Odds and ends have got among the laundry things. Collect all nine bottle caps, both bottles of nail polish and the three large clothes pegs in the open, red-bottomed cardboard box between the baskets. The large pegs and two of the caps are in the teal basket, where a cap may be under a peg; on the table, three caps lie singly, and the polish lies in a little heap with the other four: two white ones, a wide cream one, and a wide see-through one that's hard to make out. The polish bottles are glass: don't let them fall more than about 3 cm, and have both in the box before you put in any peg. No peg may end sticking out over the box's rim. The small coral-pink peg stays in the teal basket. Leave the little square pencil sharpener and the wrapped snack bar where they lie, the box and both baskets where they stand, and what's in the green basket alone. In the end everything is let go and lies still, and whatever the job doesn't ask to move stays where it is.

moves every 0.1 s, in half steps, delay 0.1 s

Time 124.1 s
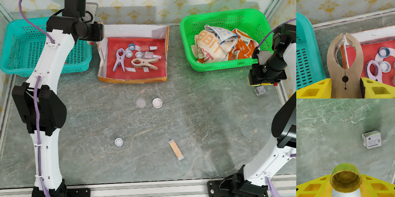C567 R602691346502600502600498505030 L450677396514579559599494485031

R472436504512496493500 L556428505520490493500
R472434504514496493500 L560432509520492493500
R472436502514496493500 L559448511518490493500
R468434504514496493500 L569460514516488493500
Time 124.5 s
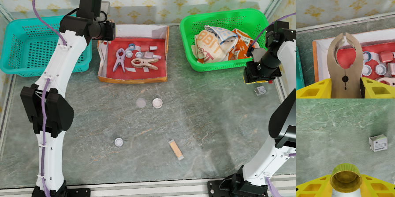C567 R597689347503600503600497507030 L462673395515577562599491487031

R474436505514496493500 L555476513512490495500
R474434505514496493500 L559504511508492496500
R472436504514496493500 L556520509504490496500
R466434506514496493500 L559522511504488496500
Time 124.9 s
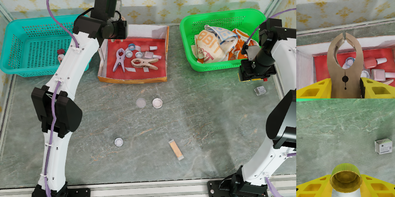C567 R593688349504600504599496509030 L472672395516575565599489488031

R474438503514498495500 L545506513508490496500
R470436504514498495500 L528520510508486496500
R464436506516496495500 L506538508506482496500
R468436506516496495500 L495534514508482496500
